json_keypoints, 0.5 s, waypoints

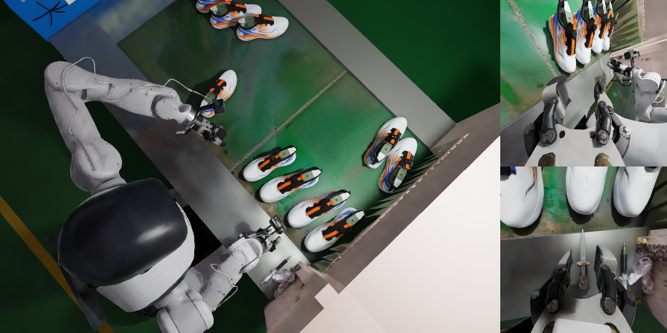R 335 -219 74, 55 -6 -83, 7 -99 12, 40. L 365 198 220, 42 -74 -52, -30 -66 69, 46. Camera 285 -123 1382, 10 15 -98, 84 -54 0
{"right": {"points": [268.1, -212.2, 174.0, 332.4, -189.4, 70.8, 336.7, -249.1, 77.9]}, "left": {"points": [314.8, 287.4, 283.2, 355.3, 176.7, 243.2, 374.9, 220.2, 197.4]}}

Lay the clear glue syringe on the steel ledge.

{"right": {"points": [270.4, -216.2, 123.4, 322.8, -195.2, 13.3, 326.8, -254.4, 20.2]}, "left": {"points": [314.8, 287.4, 283.2, 355.4, 176.9, 243.1, 374.9, 220.0, 197.7]}}
